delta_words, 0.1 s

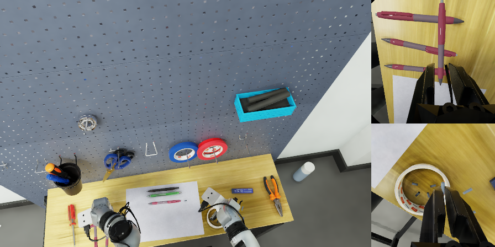R 140 1087 229, -9 97 21, 63 -11 77, 4. L -283 1078 191, -11 99 -5, -30 1 95, 19. Camera 1132, 1 87 49, 100 -1 0

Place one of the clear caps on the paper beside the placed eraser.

R left 30 up 2 away 12 tipaway 4 ccw 11 tipright 1 close 3 L right 0 tipaway 0 open 1
